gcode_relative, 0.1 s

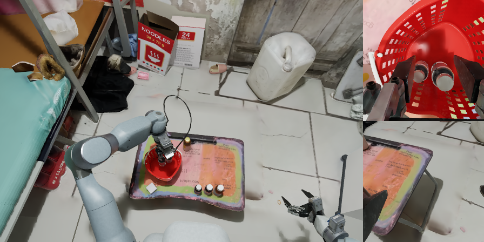R 303 -457 289, 76 31 -57, 37 -93 -1, 101. L 462 122 163, -21 -18 -96, -58 81 -2, 44. Camera 57 42 1304, 49 2 -87, 8 -100 2

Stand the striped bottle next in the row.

T2 G91 G1 X4.4 Y6.2 Z0.4 A0.5 B-0.4 C-0.9 S44.6
